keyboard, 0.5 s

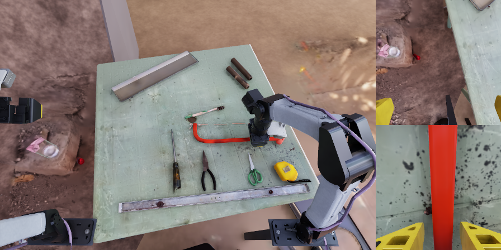R 274 757 362, 13 99 3, 2 3 -100, 32. L -458 469 306, -1 88 48, 100 1 -1, 94. Camera 782, 0 87 49, 100 0 0

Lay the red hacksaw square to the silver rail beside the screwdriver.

R> d3 r54 w1 k2 q1 j4
